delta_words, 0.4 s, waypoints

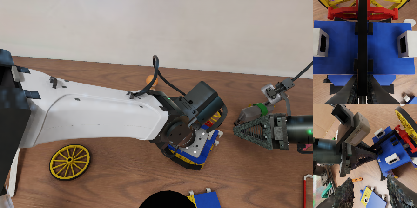R 204 372 286, -82 47 32, 56 57 60, 39. L 99 464 322, 30 85 44, 85 -3 -53, 8. Camera 567, 2 71 70, 100 -3 0

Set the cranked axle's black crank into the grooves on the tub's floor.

R right 0 tipaway 0 L up 12 tipaway 0 close 8
